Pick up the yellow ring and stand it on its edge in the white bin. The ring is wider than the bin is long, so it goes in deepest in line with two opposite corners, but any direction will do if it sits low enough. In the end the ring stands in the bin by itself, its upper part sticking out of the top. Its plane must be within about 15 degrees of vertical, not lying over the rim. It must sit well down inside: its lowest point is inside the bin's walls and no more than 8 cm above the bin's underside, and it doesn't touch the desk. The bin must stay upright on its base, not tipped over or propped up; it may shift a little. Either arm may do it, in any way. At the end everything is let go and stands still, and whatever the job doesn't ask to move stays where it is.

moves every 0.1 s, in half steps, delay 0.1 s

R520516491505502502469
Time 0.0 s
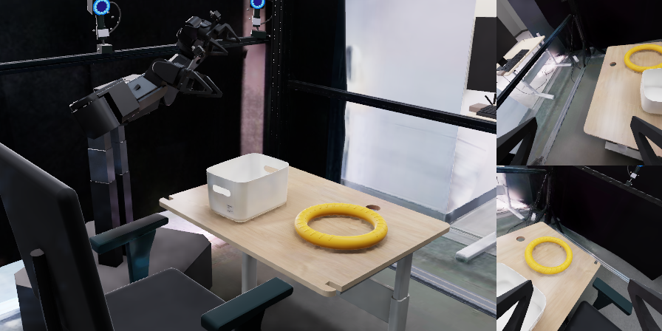C520 R475597655588534467476471407099e392595613 L485584791586540468455531416099e434595876

R542530482510504503469
R556552473521510509482
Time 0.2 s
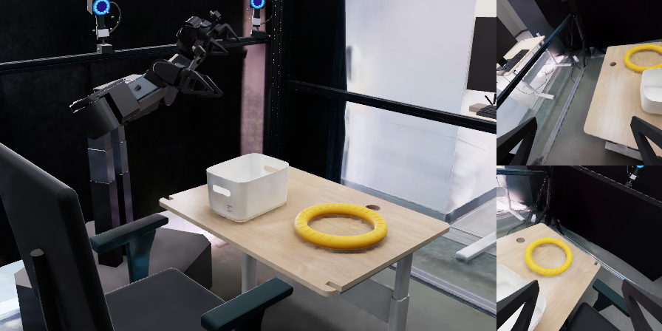C520 R478599653588534467475473407068e394596613 L485584791586540468455531416099e434595876

R557556477526514512500e542500510
R546540485521510509500e534490511
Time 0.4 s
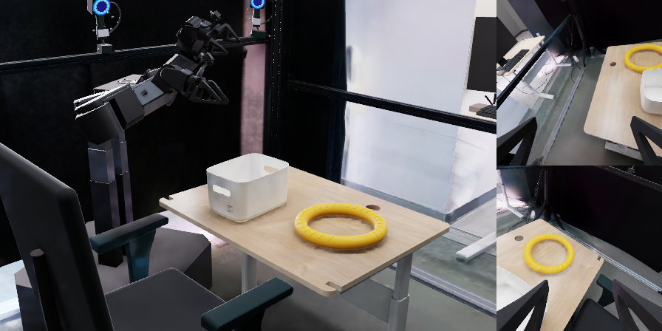C520 R484605651585542467472482406067e397597613 L485584791586540468455531416099e434595876

R541534483518510508500
R546538479524514506500
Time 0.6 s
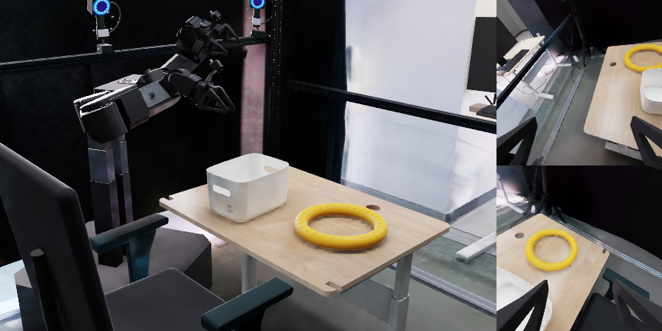C520 R487608649582545466469486406067e400598614 L485584791586540468455531416099e434595876

R547546483522512509500
R546550485521510509500
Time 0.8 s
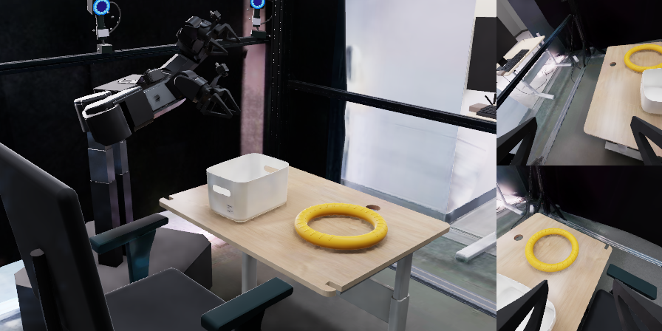C520 R491614647579551467466492406067e403600614 L485584791586540468455531416099e434595876

R546546481524512506500
R545550483524512508500
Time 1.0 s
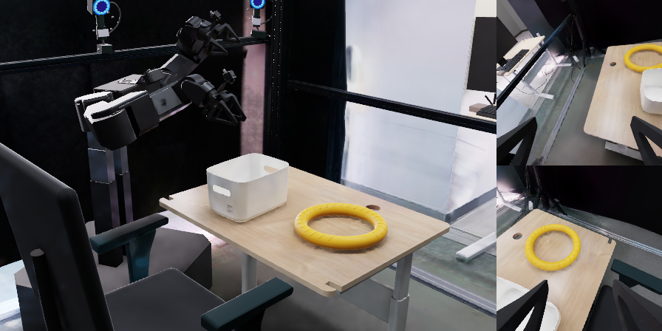C520 R495618645577555468462498407067e406603614 L485584791586540468455531416099e434595876

R545552483524512508500
R546552481524512508500
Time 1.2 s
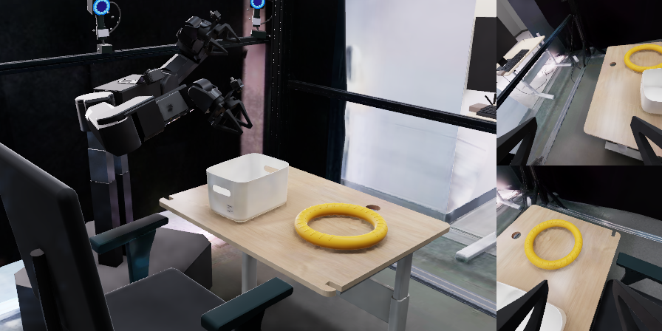C520 R499623643574559469459504409067e409607615 L485584791586540468455531416099e434595876

R546556481524512508500
R546560481524512508500
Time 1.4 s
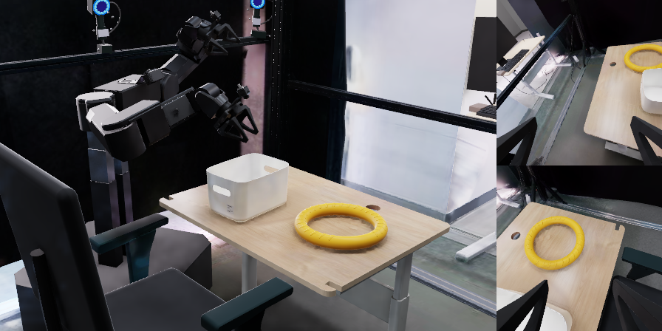C520 R503629641571564471455510411067e412611615 L485584791586540468455531416099e434595876

R545558483524512508500
R544560482525512510500
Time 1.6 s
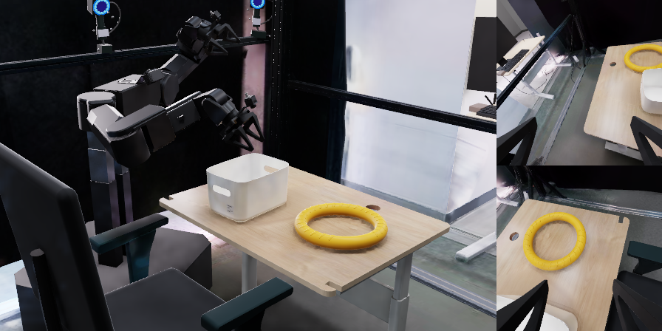C520 R507634639568568474451515414067e415616616 L485584791586540468455531416099e434595876

R545562483525512510500
R544564482524514508500
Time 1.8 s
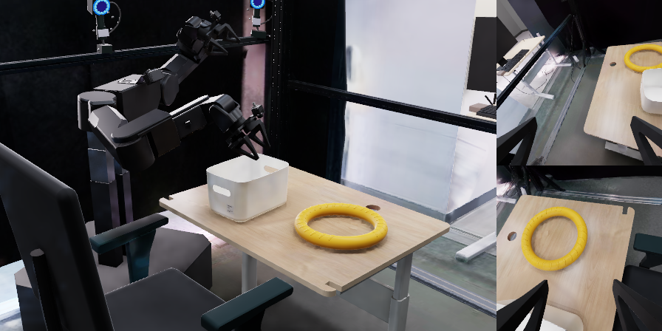C520 R511640637565572477448520417067e418620617 L485584791586540468455531416099e434595876

R543566484524514508500
R539568485525514510500
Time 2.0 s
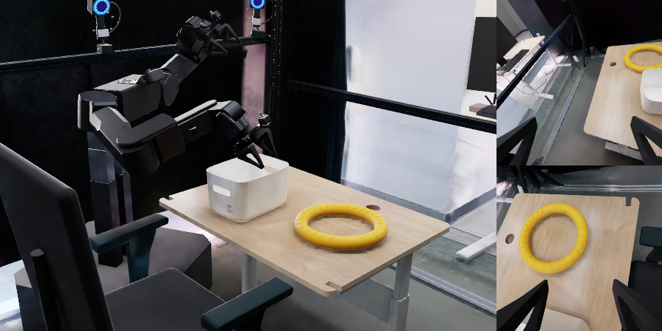C520 R515646636563575479444525421067e421624619 L485584791586540468455531416099e434595876

R539568485525512510500
R539566485524512508500
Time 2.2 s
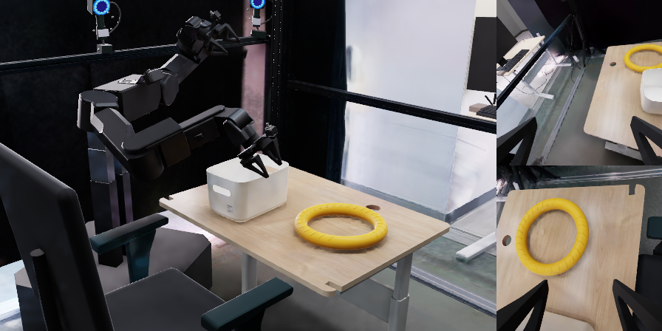C520 R519652635560578483441529425067e423628620 L485584791586540468455531416099e434595876

R538570486525514510500
R537572491528514511500
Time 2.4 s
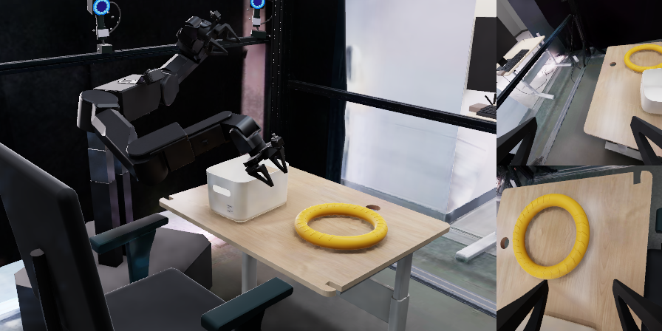C520 R522658633557581487437533430067e426631622 L485584791586540468455531416099e434595876

R537568491525514510500
R535570491525516510500
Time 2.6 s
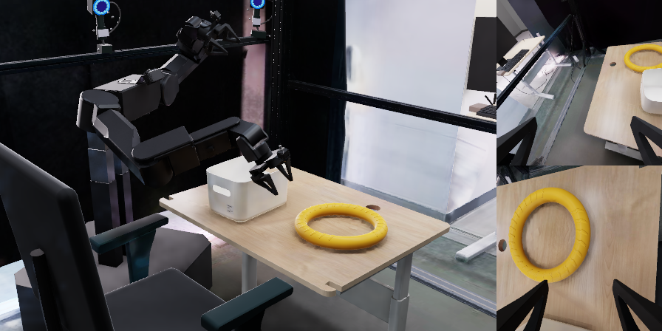C520 R526664632554584492433537435067e429634625 L485584791586540468455531416099e434595876

R531572493527516509500
R528570496525514510500
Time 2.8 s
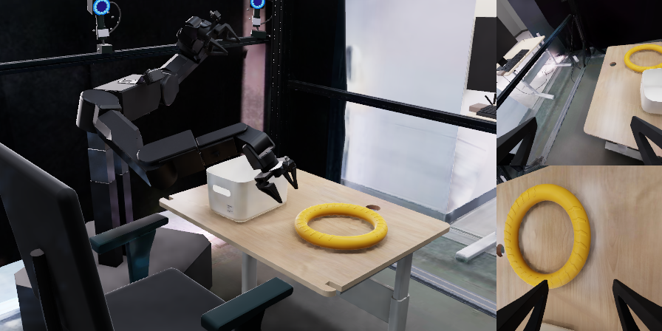C520 R529670631552585496430540442067e432636628 L485584791586540468455531416099e434595876

R516546496515508507500
R513536500510506505500
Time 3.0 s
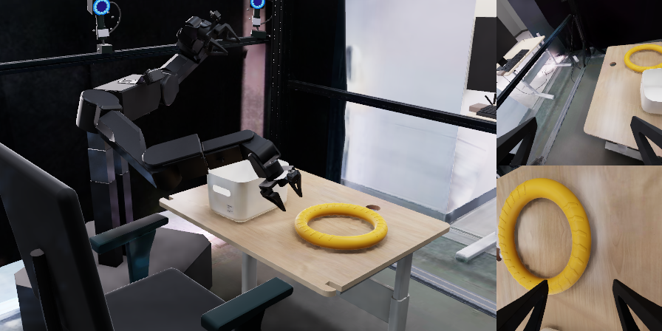C520 R531675630549587499427541446067e434638629 L485584791586540468455531416099e434595876

R514536503510504503500
R516542509510504505500
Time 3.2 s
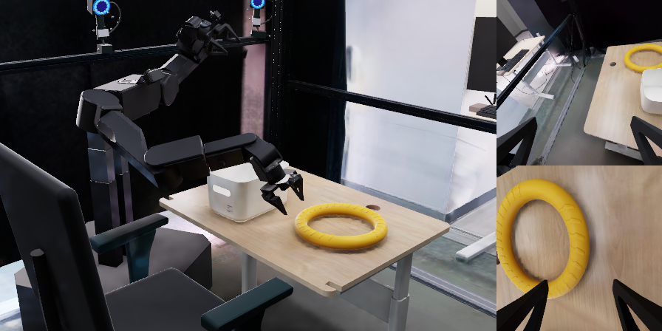C520 R533677630550587500426542447067e436639631 L485584791586540468455531416099e434595876

R512540510508504505500
R509532507508504504500
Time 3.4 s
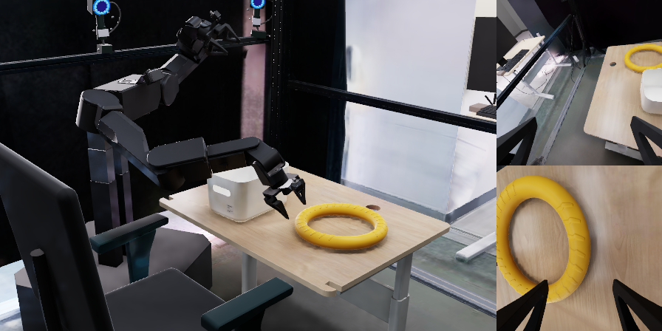C520 R534680630548588501425542449067e437639632 L485584791586540468455531416099e434595876

R508526505507502502500
R507524508507502502500
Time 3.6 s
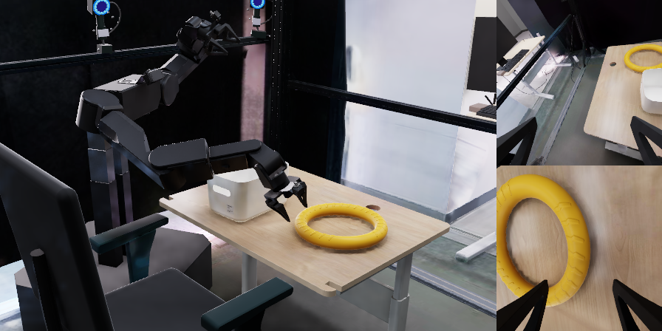C520 R535682629548588502425543450067e438640633 L485584791586540468455531416099e434595876

R506524511507502502500
R509524512505502502500
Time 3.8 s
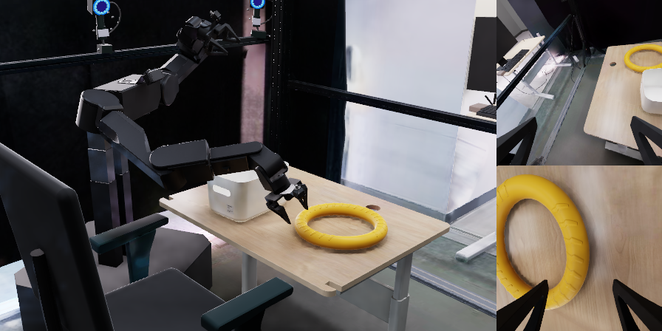C520 R535683629548588503424543451067e438640634 L485584791586540468455531416099e434595876

R508524510505502502500
R504518511
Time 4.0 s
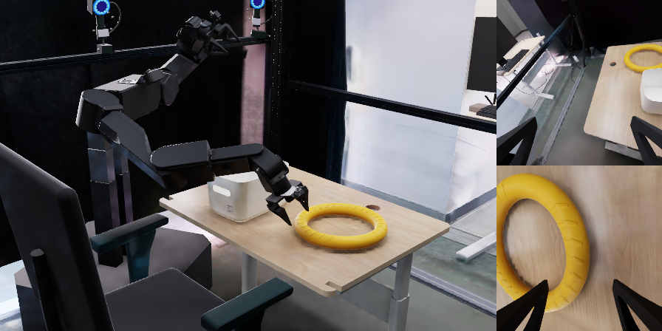C520 R536685629548588503424543451067e439641634 L485584791586540468455531416099e434595876

R502512510
R502510510
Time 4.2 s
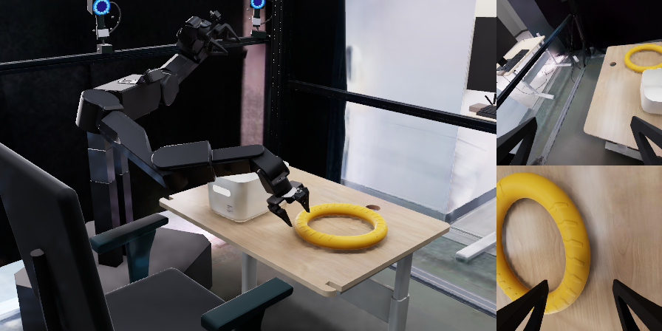C520 R536685630548588503424543451067e439641635 L485584791586540468455531416099e434595876

R502508510
R502508510
R502508510
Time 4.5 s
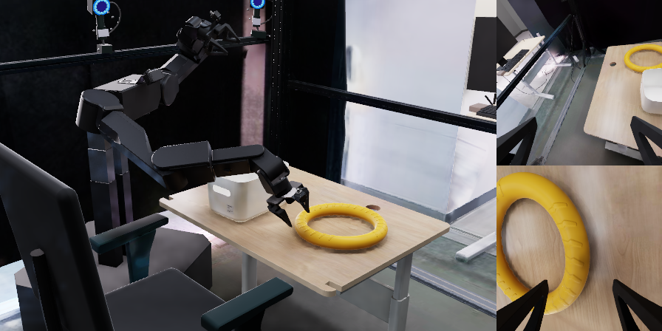C520 R536685630548588503424543452067e439641635 L485584791586540468455531416099e434595876

R501508508
R500506504
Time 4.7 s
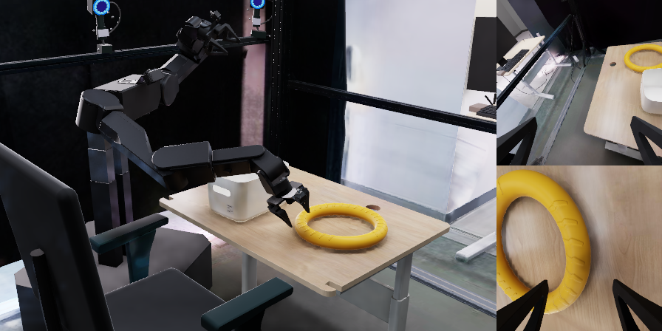C520 R536686631548588504424543452067e439641635 L485584791586540468455531416099e434595876

hold
hold
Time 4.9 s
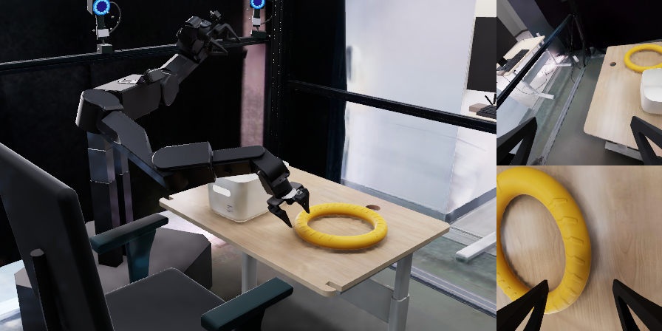C520 R536686631548588504424543452067e440642635 L485584791586540468455531416099e434595876

hold
R515522501
R527542499
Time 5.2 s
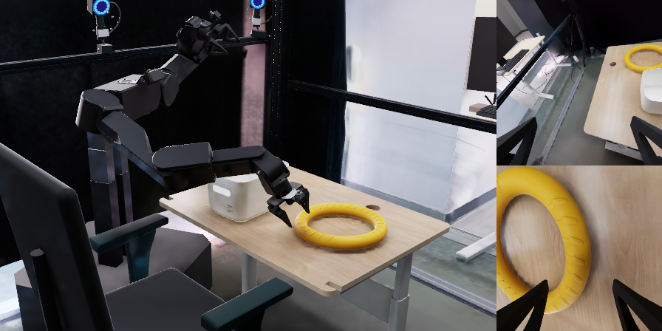C520 R537687630548587504424544452067e441642636 L485584791586540468455531416099e434595876

R520542501
R512532498
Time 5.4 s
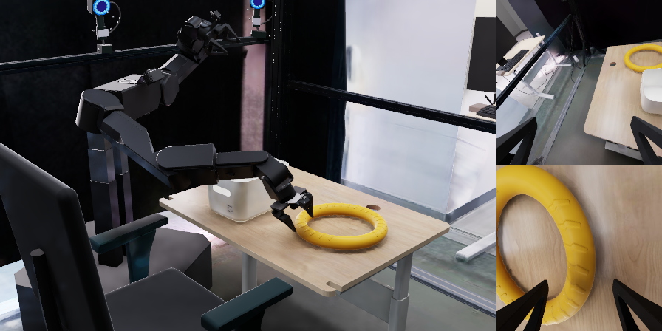C520 R540692632548588505424544452067e443642639 L485584791586540468455531416099e434595876

R512526491
R513526495
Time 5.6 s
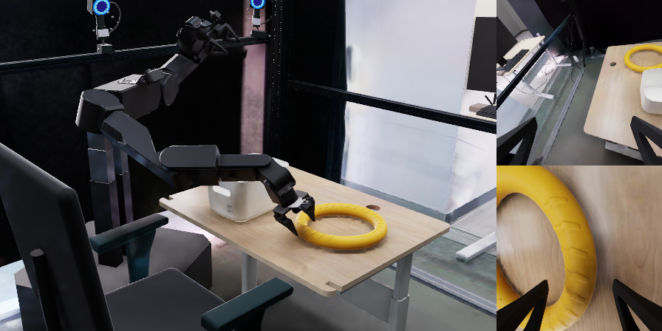C520 R541695631548588504424544452067e445643641 L485584791586540468455531416099e434595876

R511514500
R508506497500502500493
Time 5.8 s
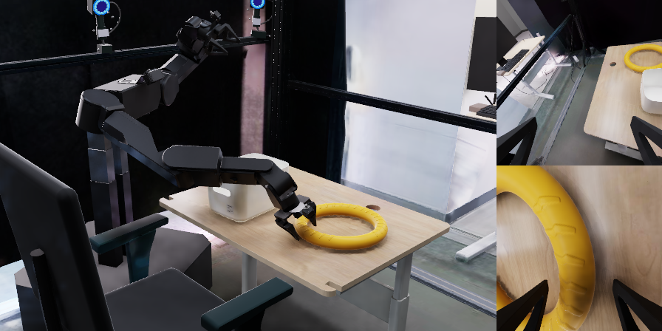C520 R542698632547588505423543452067e446643643 L485584791586540468455531416099e434595876

R509502495500500500493
R509504497500500500495
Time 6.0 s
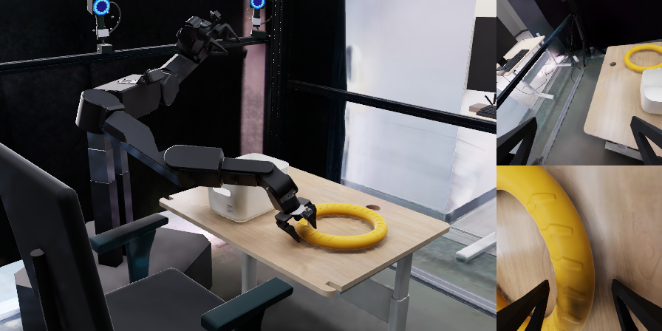C520 R542700631547588505423543452060e447643644 L485584791586540468455531416099e434595876

R512496498
R511500500499500498487
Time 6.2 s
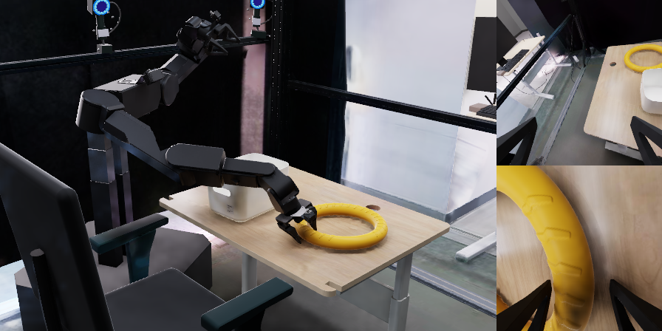C520 R543700631547588505423543453060e448642645 L485584791586540468455531416099e434595876

R511504500499500498487
R509504501500500500493
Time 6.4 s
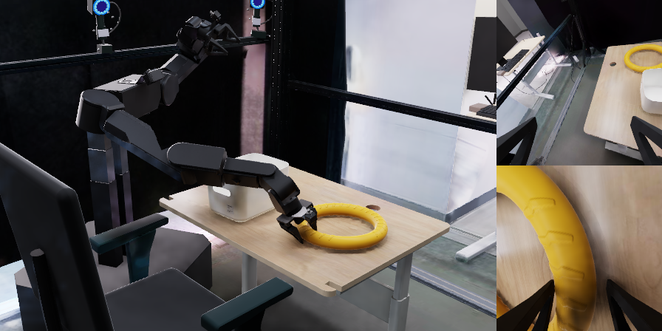C520 R544701631548588505424544452047e449641646 L485584791586540468455531416099e434595876

R504502499501500502460
R502500499498500501460
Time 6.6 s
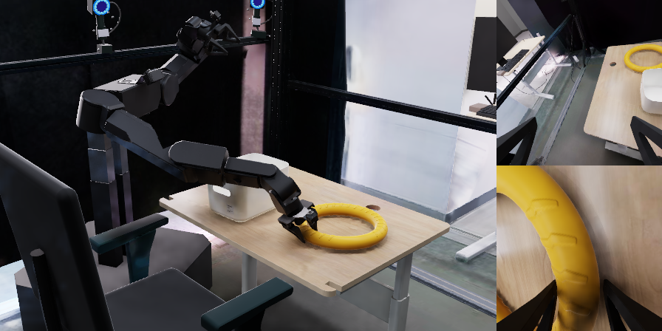C520 R545701631548588505424544452035e450641648 L485584791586540468455531416099e434595876

R498500494498502501465
R497500497498500501466
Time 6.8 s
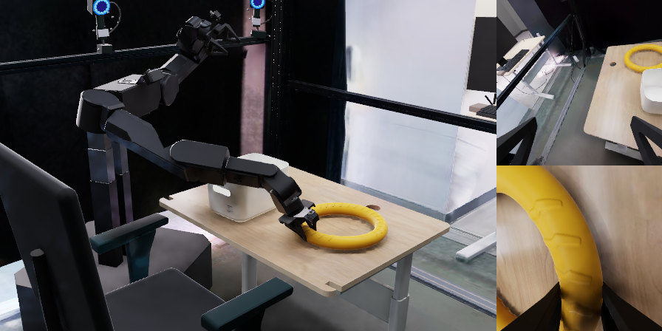C520 R545701631548588505424544452035e451640648 L485584791586540468455531416099e434595876

R497500497500500500466
R496502495
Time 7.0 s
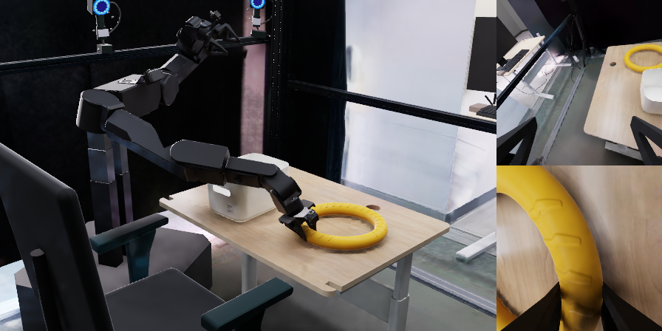C520 R545701631547588505424544453035e451640648 L485584791586540468455531416099e434595876

R499502496
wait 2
R499472498
R499444503
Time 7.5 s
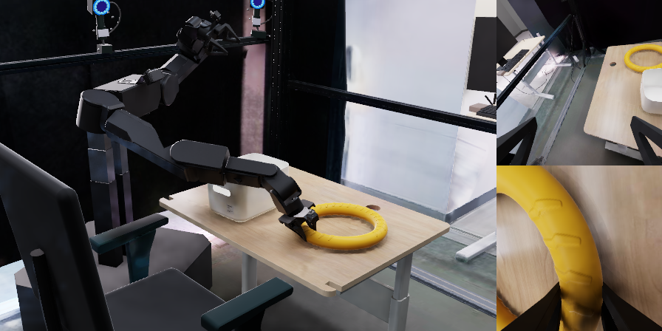C520 R544701632546588505423543454035e450641647 L485584791586540468455531416099e434595876

R503400501
R507366495495498493490
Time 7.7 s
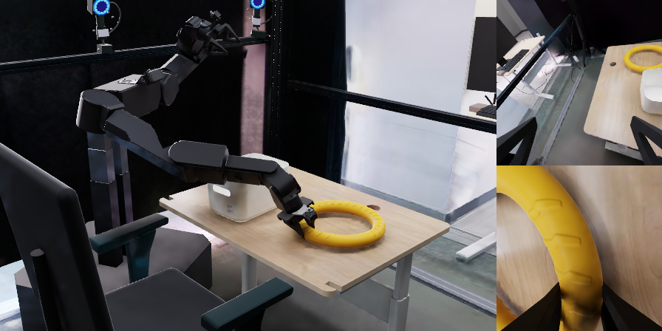C520 R542697633544590507421542455035e449640645 L485584791586540468455531416099e434595876

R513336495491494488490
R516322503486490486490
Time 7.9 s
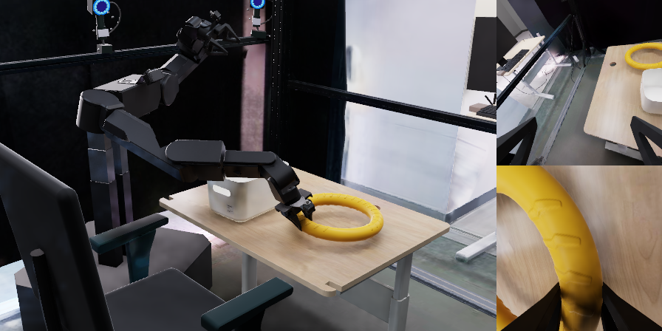C520 R542686634544590507421542455035e447636643 L485584791586540468455531416099e434595876

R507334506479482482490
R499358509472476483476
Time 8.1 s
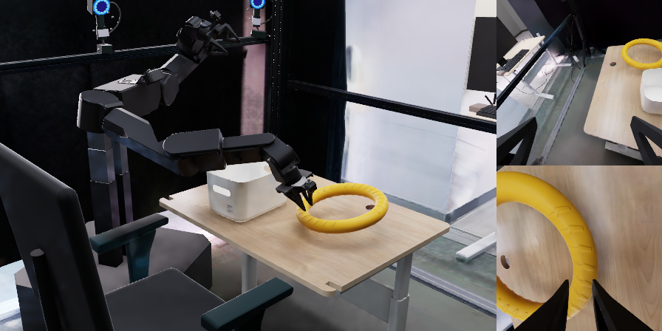C520 R543670635548588505426544449004e446631639 L485584791586540468455531416099e434595876

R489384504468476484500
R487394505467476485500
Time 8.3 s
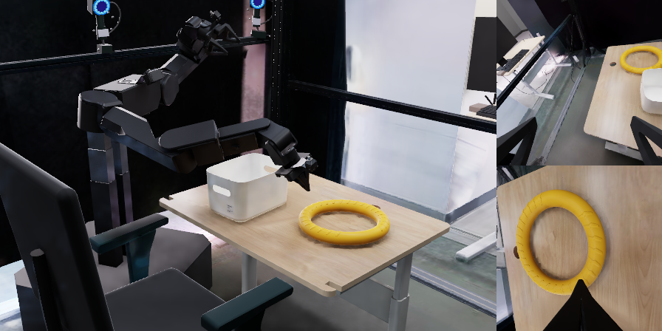C520 R541662636551586501432541439000e443627636 L485584791586540468455531416099e434595876

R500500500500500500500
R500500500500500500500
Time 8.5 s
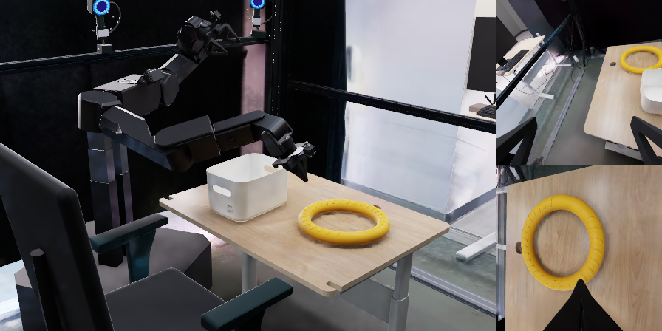C520 R541656636554584499436540434000e442626635 L485584791586540468455531416099e434595876

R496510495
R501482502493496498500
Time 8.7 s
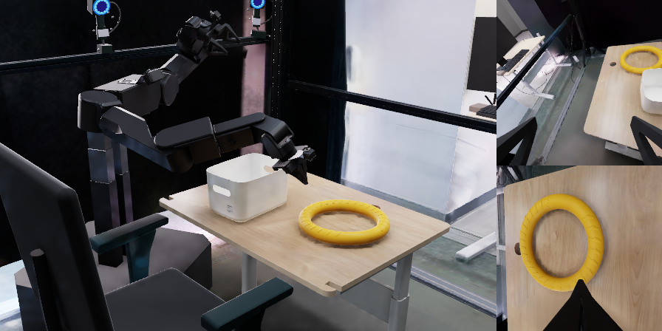C520 R540661637551586501435540435000e442627635 L485584791586540468455531416099e434595876

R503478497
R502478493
